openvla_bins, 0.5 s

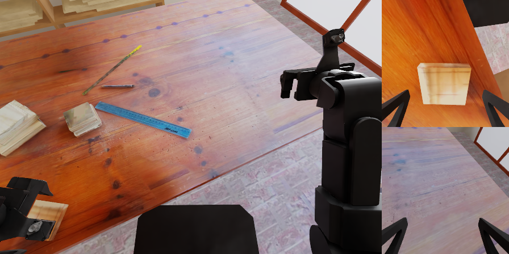R 297 -134 449, 9 -46 88, 99 -8 -14, 99. L -322 192 347, 0 48 88, -12 87 -47, 99. Base. Camera 433, 0 -49 -87

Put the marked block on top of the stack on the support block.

128 128 128 128 128 128 253 129 135 139 126 129 128 255 128 128 128
